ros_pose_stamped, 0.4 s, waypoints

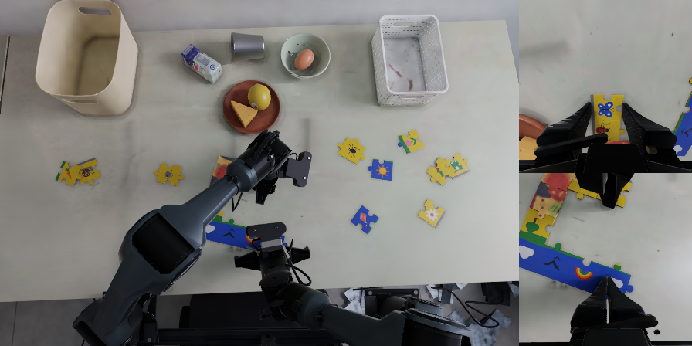R 156 -20 16, 39 6 -92, 11 -99 -2, 0. L 325 -17 12, 0 0 -100, -97 24 0, 54. Camera 156 7 834, 21 -1 -98, -1 -100 0
right_pose: {position: {x: 0.1564, y: -0.0198, z: 0.0157}, orientation: {x: -0.979, y: -0.050, z: -0.198, w: 0.018}}
right_gripper: {position: 0.0000}
left_pose: {position: {x: 0.3247, y: -0.0168, z: 0.0125}, orientation: {x: 0.618, y: -0.786, z: -0.002, w: 0.000}}
left_gripper: {position: 0.0541}

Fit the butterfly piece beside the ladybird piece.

right_pose: {position: {x: 0.1552, y: -0.0225, z: 0.0117}, orientation: {x: -0.980, y: -0.048, z: -0.193, w: 0.008}}
left_pose: {position: {x: 0.3249, y: -0.0161, z: 0.0308}, orientation: {x: 0.618, y: -0.786, z: -0.002, w: 0.000}}
left_gripper: {position: 0.0669}
